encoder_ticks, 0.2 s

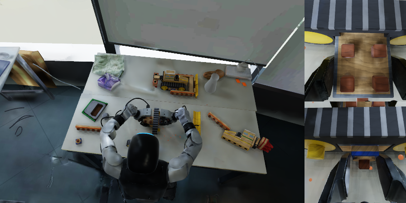R joints -64 -40 54 37 25 9 72, 338 -62 28, -1 70 -72, 100 -1 -2, 30. L joints -72 36 -68 35 -37 15 -61, 339 11 24, -3 -66 -75, -100 1 4, 63. Camera -153 -39 1107, 51 3 -86, 7 -100 0
1324,1588,2664,2464,2332,2147,2864,30,1224,2456,1276,2450,1629,2223,1353,63

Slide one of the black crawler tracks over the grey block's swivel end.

1319,1577,2652,2465,2331,2149,2842,0,1222,2458,1275,2441,1631,2235,1357,82
